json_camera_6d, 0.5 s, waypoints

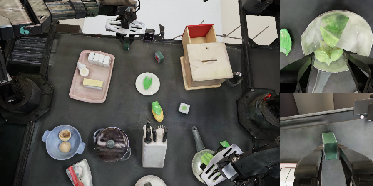R -55 -216 806, -2 26 96, 99 16 -2, 21. L 246 241 676, 0 29 96, -77 61 -19, 48. Camera 748, 2 -29 -96
{"right": {"position": [-0.055, -0.216, 0.806], "rotation": [0.159, -0.952, 0.262, 0.987, 0.159, -0.019], "gripper": 0.021}, "left": {"position": [0.246, 0.241, 0.676], "rotation": [0.639, 0.738, -0.218, -0.769, 0.611, -0.186], "gripper": 0.048}}

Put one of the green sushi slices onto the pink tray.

{"right": {"position": [-0.056, -0.216, 0.801], "rotation": [0.159, -0.949, 0.272, 0.987, 0.162, -0.011], "gripper": 0.000}, "left": {"position": [0.247, 0.218, 0.629], "rotation": [0.632, 0.743, -0.222, -0.775, 0.604, -0.186], "gripper": 0.025}}
